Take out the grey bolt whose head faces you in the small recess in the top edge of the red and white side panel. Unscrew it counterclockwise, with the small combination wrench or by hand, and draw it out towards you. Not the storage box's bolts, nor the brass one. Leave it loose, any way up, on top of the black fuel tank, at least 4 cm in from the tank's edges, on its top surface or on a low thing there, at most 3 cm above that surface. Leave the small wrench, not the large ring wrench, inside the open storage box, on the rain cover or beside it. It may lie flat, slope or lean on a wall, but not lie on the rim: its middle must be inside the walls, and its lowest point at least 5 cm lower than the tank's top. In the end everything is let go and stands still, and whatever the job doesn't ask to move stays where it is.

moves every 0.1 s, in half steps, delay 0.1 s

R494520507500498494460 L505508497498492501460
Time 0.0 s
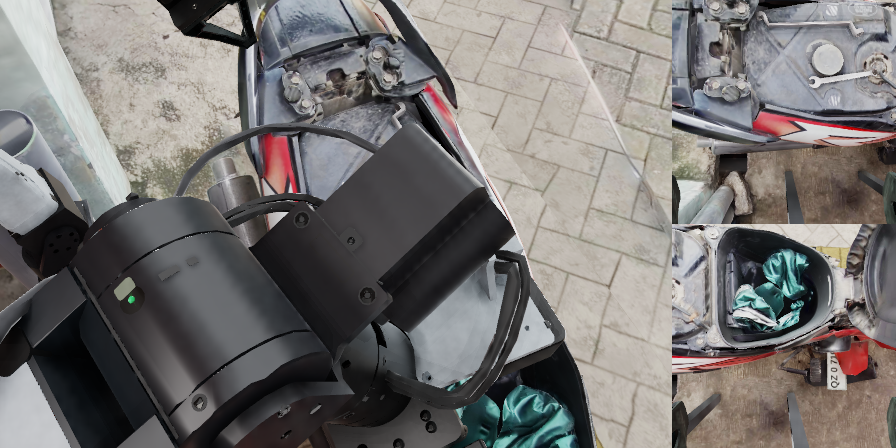C558 R514602275544588517536500407098 L476603374545588514537496407098

R486538513501494490460 L512514495496486501460
R478558521501492482460 L516524494493476502460
R482558529503492474460 L522530495491470504462
R487558534506494467463 L525532498491466504471
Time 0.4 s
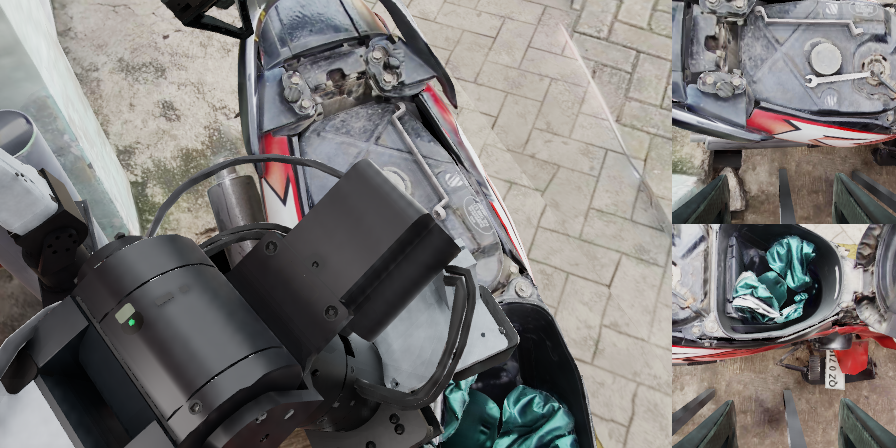C558 R510611277544588517541498409041 L477605372544589514541493409041

R504530526507498471483 L520524503493472502490
R507530529507500471500 L520526503493470502500
R507534531508500467500 L520528503493466502500
R494556533506496468500 L525532498493464502500
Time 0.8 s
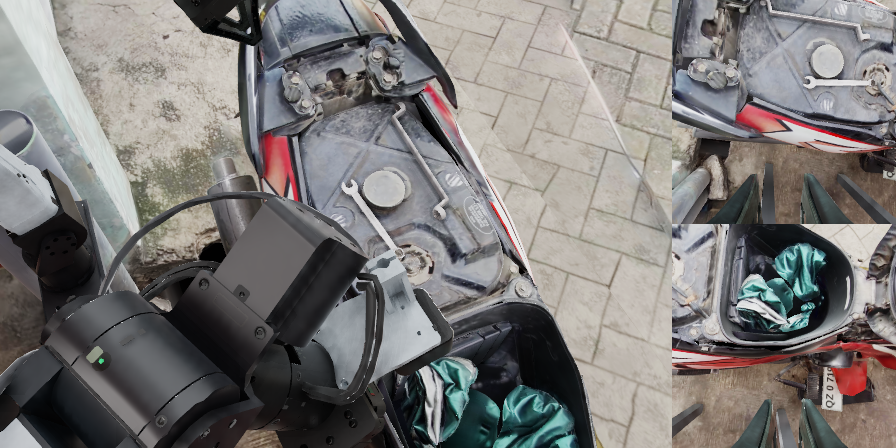C558 R506623281552583521546493412015 L480609370540590515554490416022

R492558533508496467500 L527538499491462504500
R497550536511498466500 L527536501491460504500
R496548538511498464500 L525536500491460502500
R496548538511498464500 L525536500493460502500
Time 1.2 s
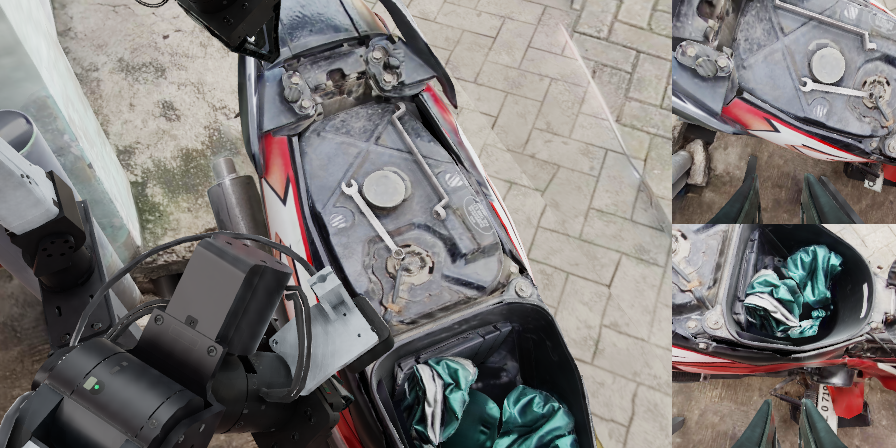C558 R501636284558578524551487415015 L483613369536592516565488425022

R496548538513498464500 L523536498493460504500
R496548538515498465500 L525534498493460504500
R504522532516502471500 L516526502495468503500
R502522533516502471500 L516526502495468503500
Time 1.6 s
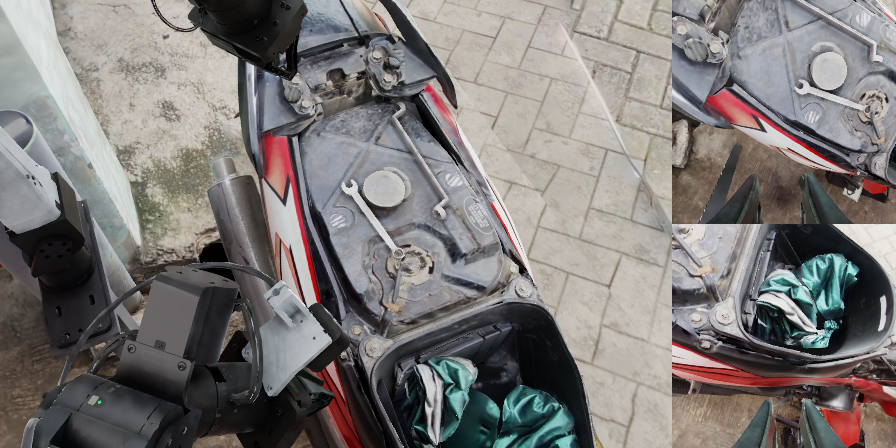C558 R496650288566569528556480420015 L487619367531594517578485439022

R499530537516502469500 L516528500495466503500
R489552536512498468500 L522536495492464506500
R487556536512498468500 L524540496492462506500
R490548541517498467500 L524538496492460506500
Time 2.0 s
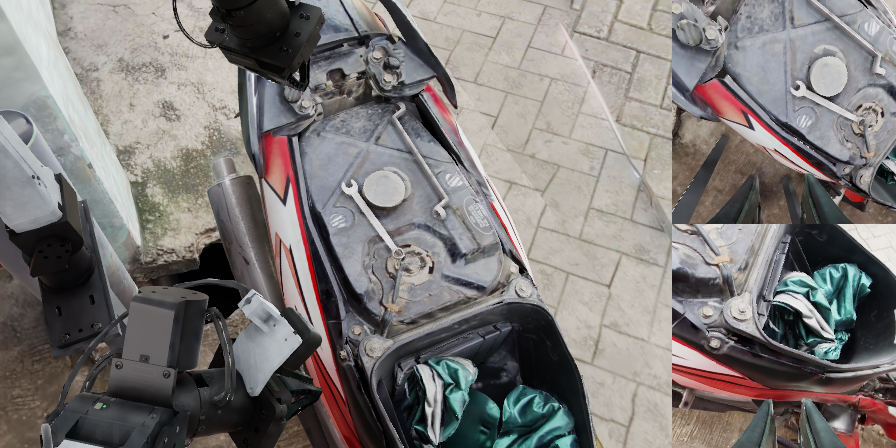C558 R494660292571563531557474422015 L489622366527595517585484450022

R489540545521498466500 L524534496493460504500
R488540547523498467500 L522530495493460504500
R488538548525498467500 L524528496495462503500
R485538550527496468500 L524524496495462503500
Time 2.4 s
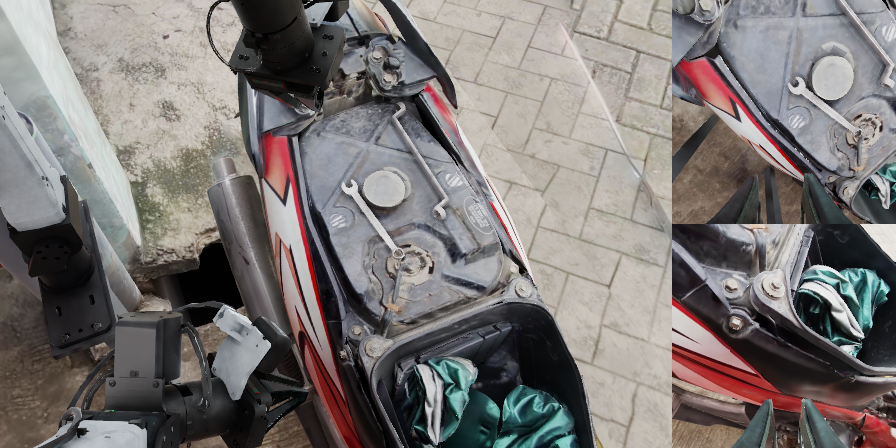C558 R490674295576555535559464428015 L493629364521597516593485467022

R491510543529500476500 L518516501498470501500
R492502541528500478500 L521522499495466503500
R492502541528500478500 L526530494493458504500
R495506528517500482500 L534538490490452506500
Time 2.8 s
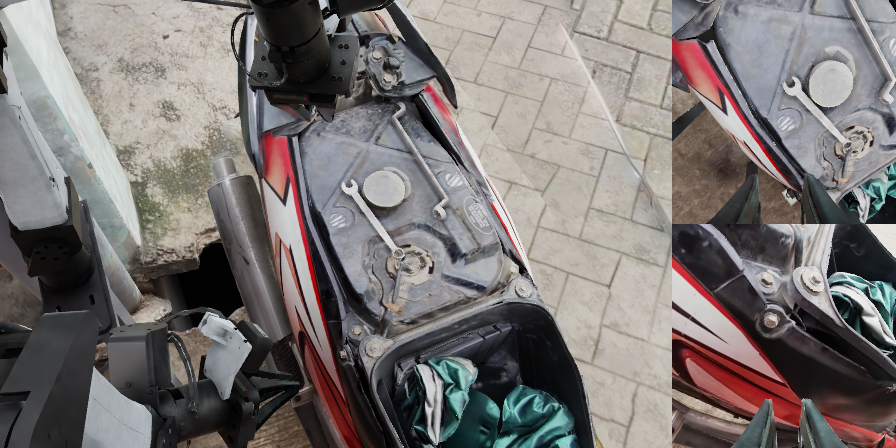C558 R487683300580544541558462428015 L496633363517597515598485485022

R499492520514500485500 L534546486488448507500
R503470519517504490500 L533546484488446507500
R503476511513504491500 L534544482486446507500
R503484505506504491500 L534542480484446506500
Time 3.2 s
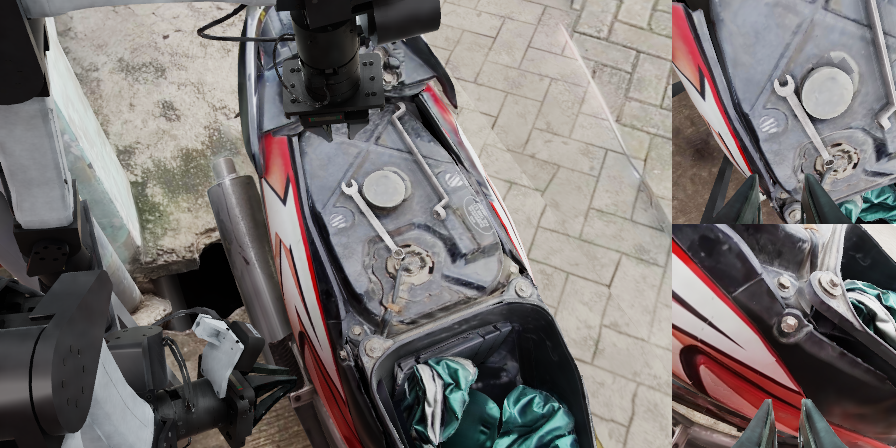C558 R487684302581540543557463427015 L502641361510599513599489509022

R503486503504502493500 L530540479484448506500
R502490500501502494500 L519530482486460505500
R502496500 L513526481488464505500
L511524482490470506500
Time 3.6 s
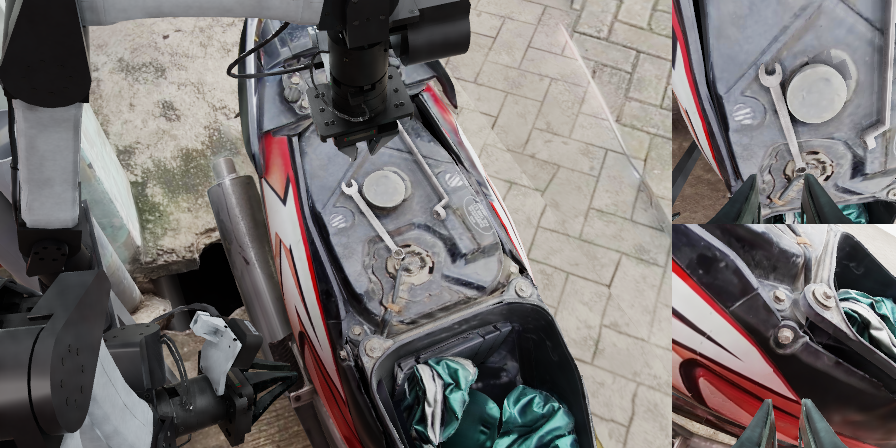C558 R487682303582537543555464425015 L507646359507599508595491531022

L512524485490472506500
L510524484492476506500
L507520487492480506500
R499504498 L505516487492482506500
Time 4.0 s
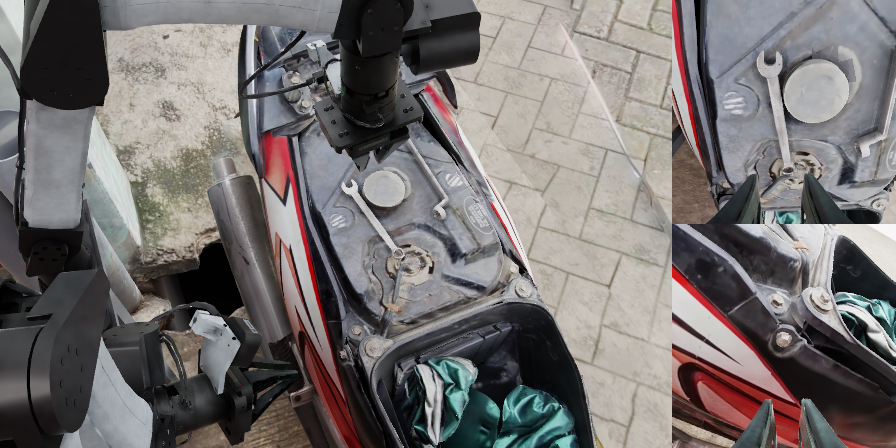C558 R487682303583536543555463425015 L510649358506600506590492542022

L507516487492484506500
L505520487492484508500
L501518488494486509500
L497514489496490507500
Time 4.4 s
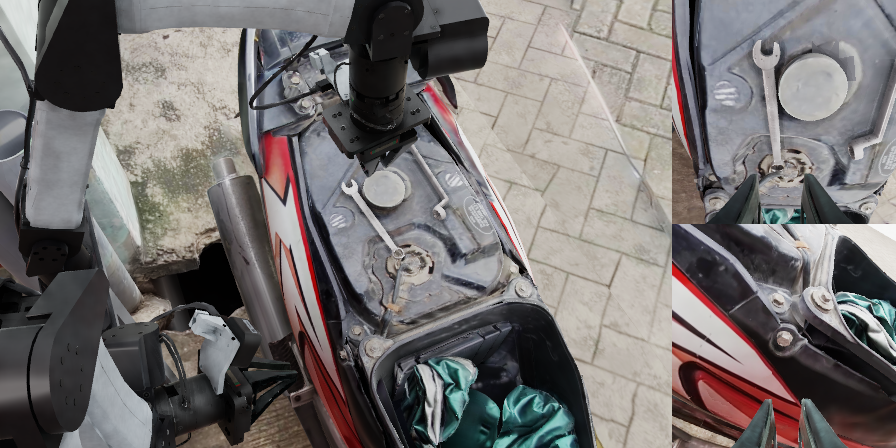C558 R487682303583536543555463425015 L512650357506600504588493548022

L494508490496494507500
L494506490497496505500
L494506490497498505500
L492506492498498508500
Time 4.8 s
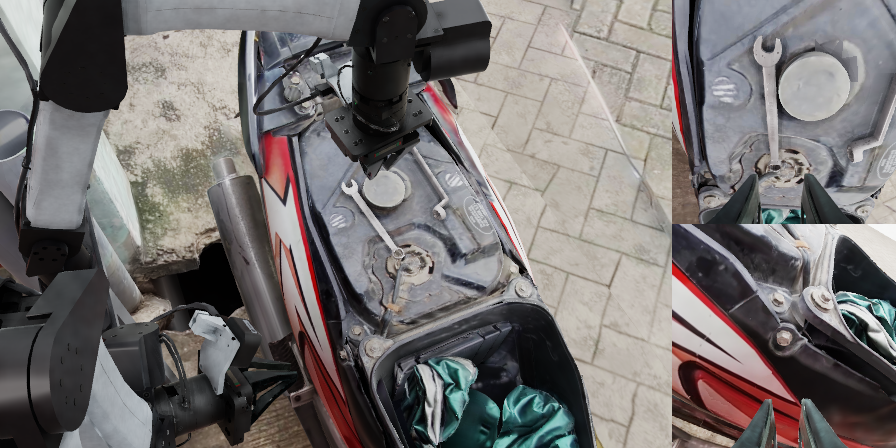C558 R487682303583536543555463425015 L512651357505600503586494551022

L492506492498500508500
L493506494499500506500
L492504498
L494502499
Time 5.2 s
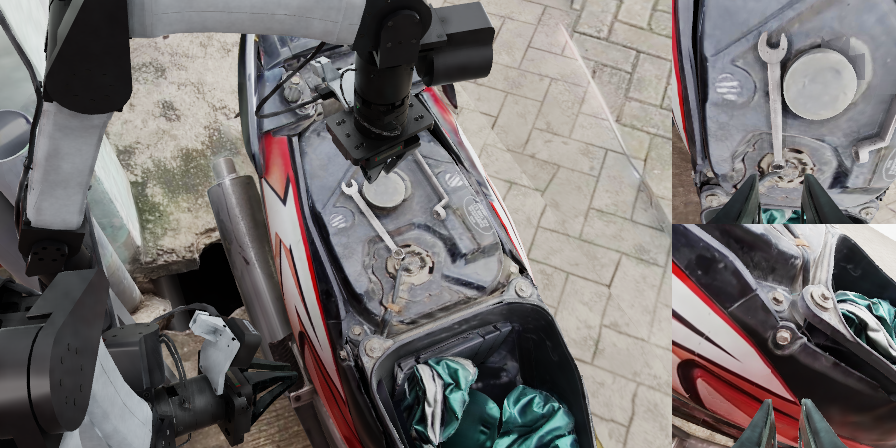C558 R487682303583536543555463425015 L512651356503600503586496551022

L494500499
L496500499
hold
hold
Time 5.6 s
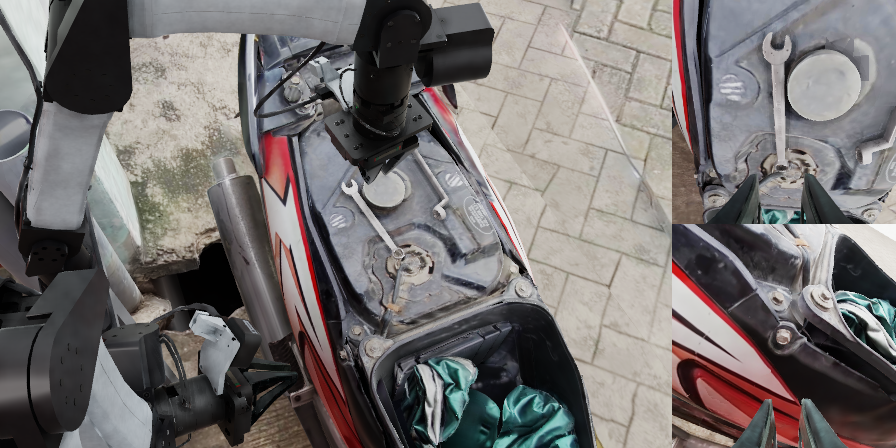C558 R487682303583536543555463425014 L511651356503600502586497551022

hold
L501518496
L502536492
L508562485
L515574483
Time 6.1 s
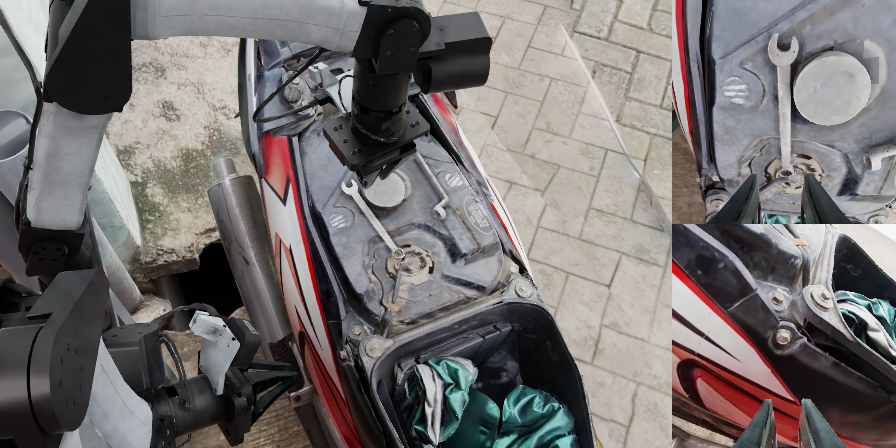C558 R487682303583536543555463425014 L510654355501600502586498551022

L520572486
L523566491501498494500
L522556495501496494500
L521546497501496494500
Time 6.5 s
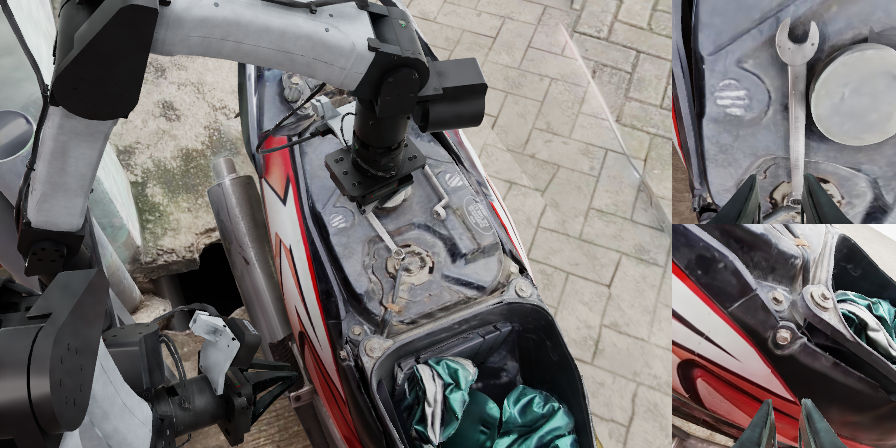C558 R487682303583536543555463425014 L511666352500600502586499551022

L517540496501498494500
L513530497
L508526500
L508524500
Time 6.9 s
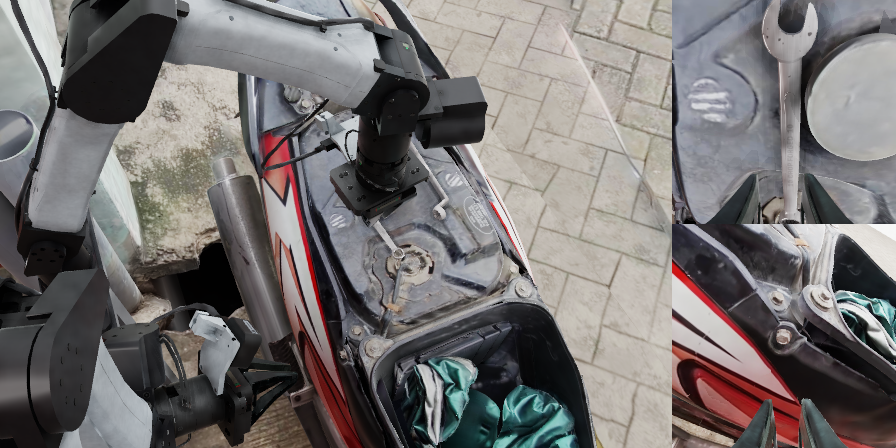C558 R487682303583536543555463425014 L512670351501600502586498551022

L506526501
L504528501
L504528501
L504528501
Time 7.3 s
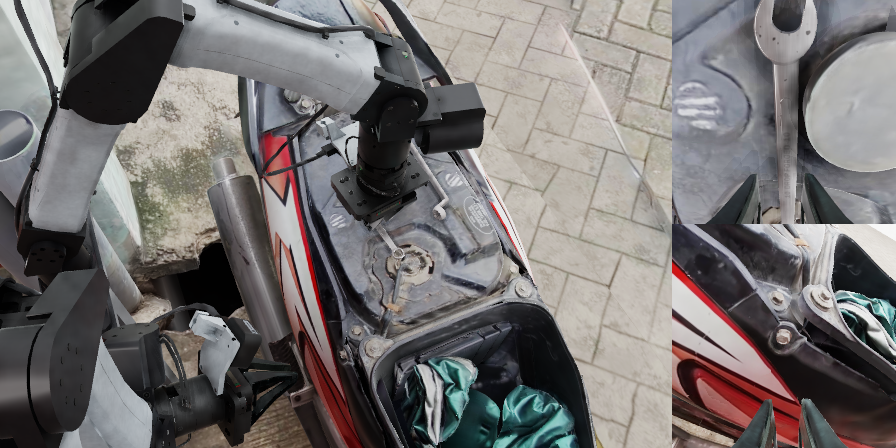C558 R487682303583536543555463425014 L512673351502600502586497551022

L504522501
L502516500
L504512501
L502510500
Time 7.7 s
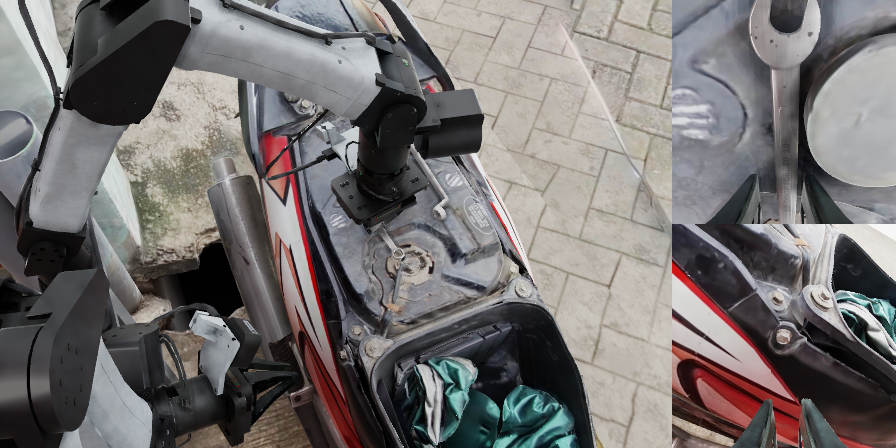C558 R487682303583536543555463425014 L513674352502600502586497551022

L502510500
L502510500
L500508500
L500506500
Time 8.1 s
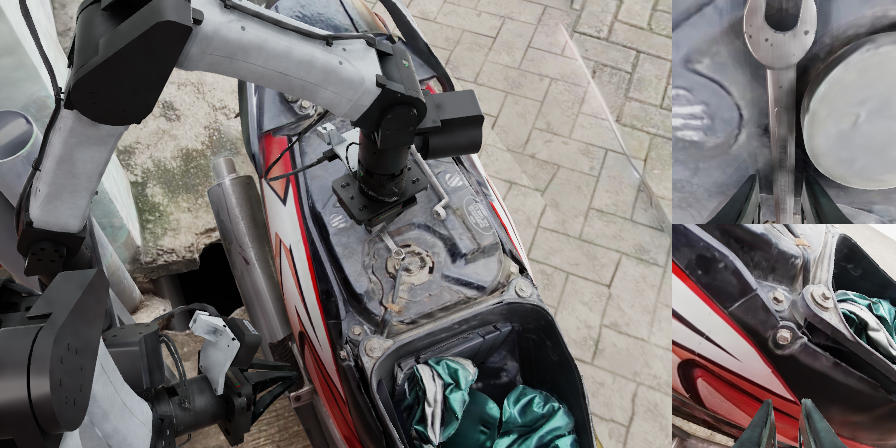C558 R487682303583536543555463425014 L513675352503600502586497551022

L500506500
L500506500
L500506500
L500504500
L500504500
L498504500
L498504500
L498506500
L496506499
L496504499500500502478
L496502499500500502478
L490502498497500503492
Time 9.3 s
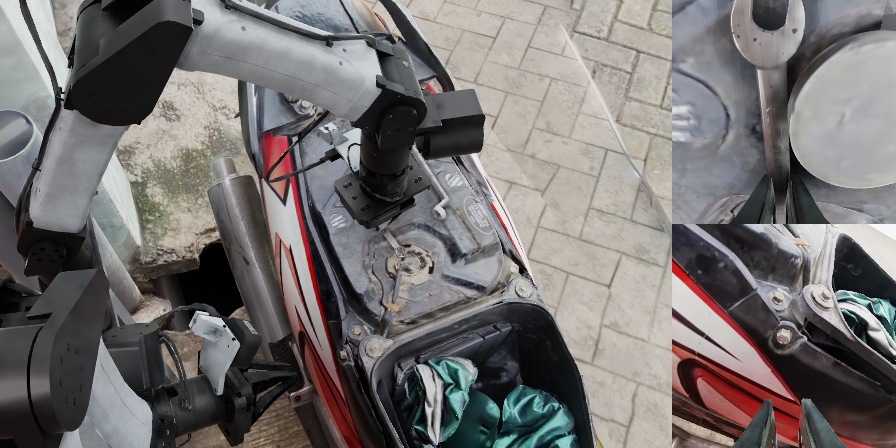C558 R487682303583536543555463425014 L514675352504600504586495552009

L491502496497500503492
L491502496497500503492
L490502498
L491502496
L491502496
L491502496
L491502496
L491502496
L491502496
L491502496
L491502496
L491502496
L491480496
L491458496
L495434488499508504492
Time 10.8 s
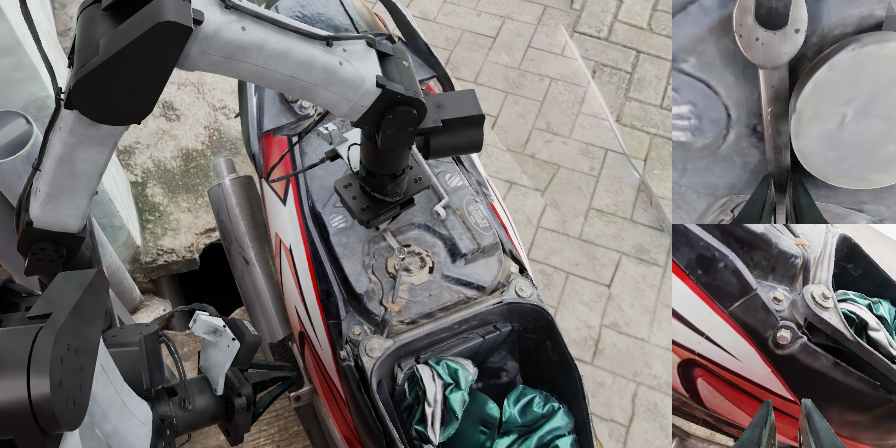C558 R487682303583536543555463425014 L514675352503600503585495552009

L500410484500514502492
L516416469503526497492
L519434459507538496492
L517454451509546498492
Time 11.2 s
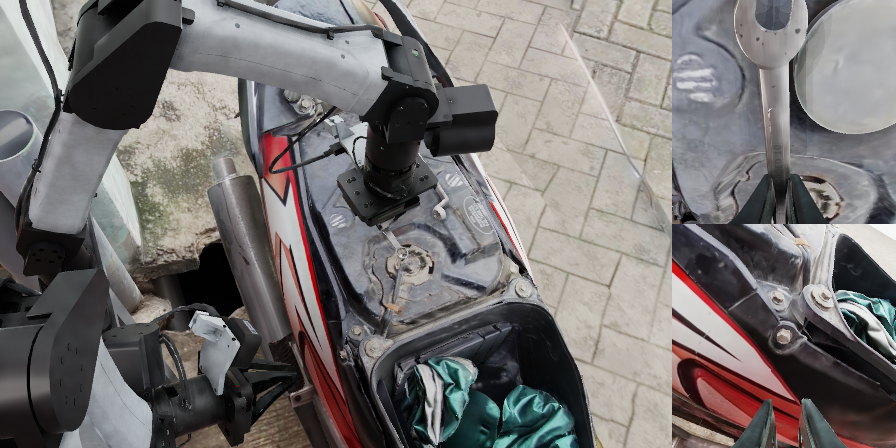C558 R487682303583536543555463425014 L515668347502600503590497544009

L521462452511550497492
L527466457512552495492
L528474462514552495492
L528476462514552495492
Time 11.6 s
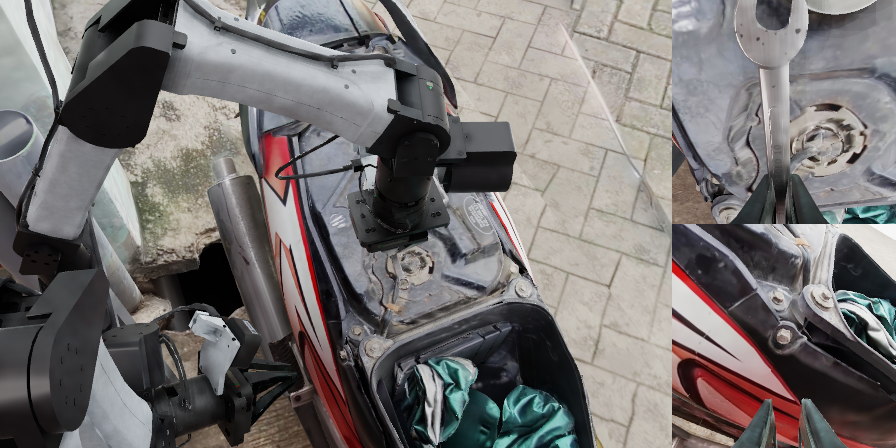C558 R487682303583536543555463425014 L517667338503600505597496522009

L531476460514554493492
L533474461514554493492
L535472461515554491492
L539472460515554491492
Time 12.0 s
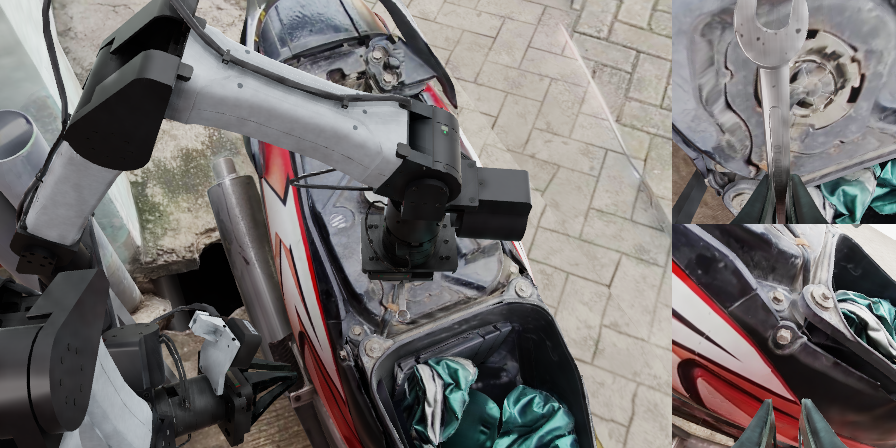C558 R487682303583536543555463425014 L520668329505600508600496496009

L539472458515554491492
L540472456515554491492
L537472458515554491492
L537472460515554491492
